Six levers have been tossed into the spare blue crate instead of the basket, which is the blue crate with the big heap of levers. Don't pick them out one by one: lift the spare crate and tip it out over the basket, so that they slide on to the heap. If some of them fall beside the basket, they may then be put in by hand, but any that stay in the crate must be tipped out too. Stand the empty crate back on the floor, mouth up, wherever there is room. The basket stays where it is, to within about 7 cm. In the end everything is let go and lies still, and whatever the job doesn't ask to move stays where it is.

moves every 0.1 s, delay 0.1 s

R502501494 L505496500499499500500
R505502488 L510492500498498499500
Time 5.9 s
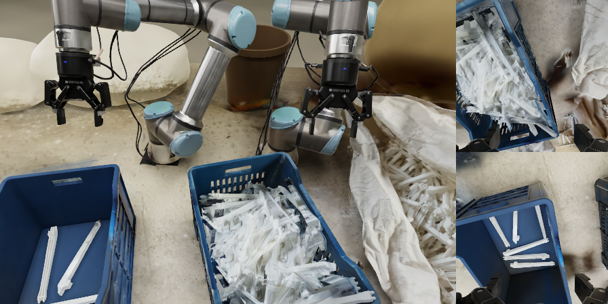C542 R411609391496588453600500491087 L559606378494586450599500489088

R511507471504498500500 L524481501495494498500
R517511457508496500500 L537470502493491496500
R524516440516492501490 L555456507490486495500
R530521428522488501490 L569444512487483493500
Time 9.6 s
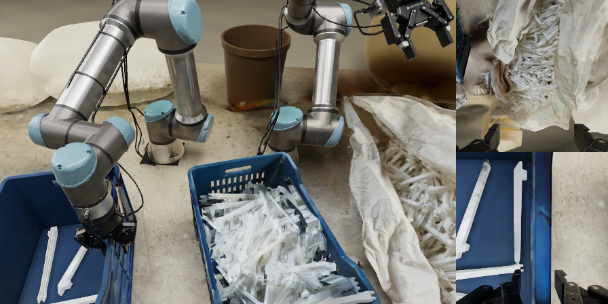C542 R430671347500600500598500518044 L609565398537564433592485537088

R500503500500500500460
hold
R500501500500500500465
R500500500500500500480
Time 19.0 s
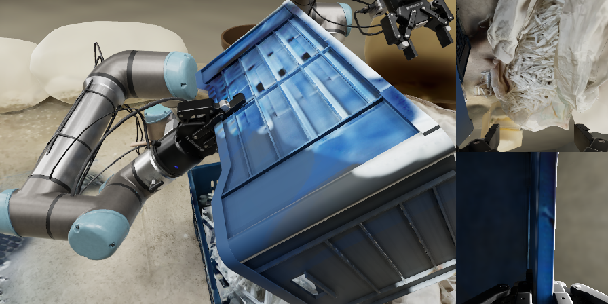C542 R507561350579439508439421496016 L609565398537564433592485536088

R461486515498507536490
R456484515499509538490
R455483513500509536490
R454482511500510535490
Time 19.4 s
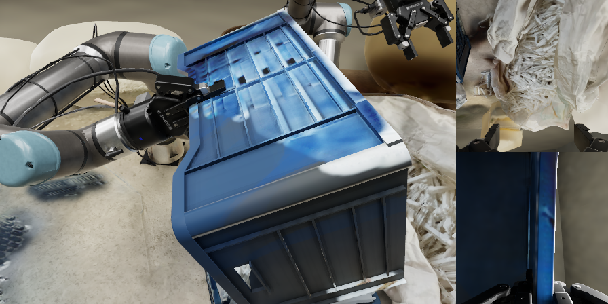C542 R499558354593464506464407500016 L609565398537564433592485536088

R454481509501510533490
R455481507501509531490
R454481505502509532490
R454482504502508532490
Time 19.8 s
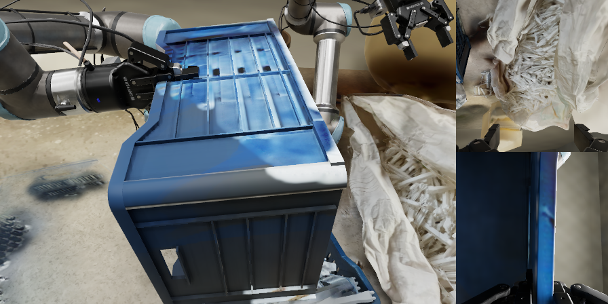C542 R488555356600491499491400501016 L609565398537564433592485536088

R452487502502508536490
R450491501502507539490
R448503500502506542490
R446512498501506545486
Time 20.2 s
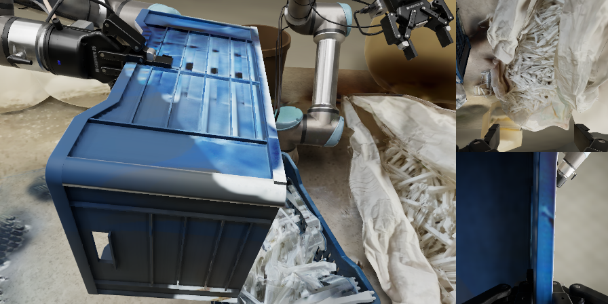C542 R476552358598520495520402499014 L609565398537564433592485536088

R444529497501504546486
R443543495500503547486
R444563493499500546490
R445580490499498545490
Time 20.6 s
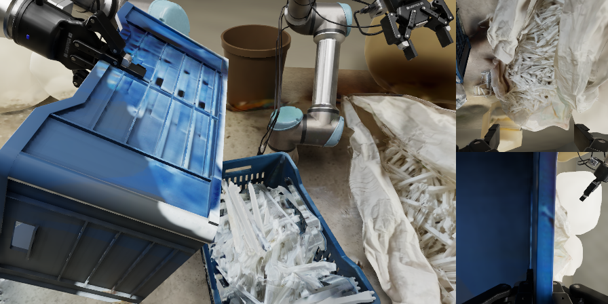C542 R463559358584555494555416497014 L609565398537564433592485536088

R450595487498496541490
R454604485498494538490
R460611484498494534490
R465614483498493531490
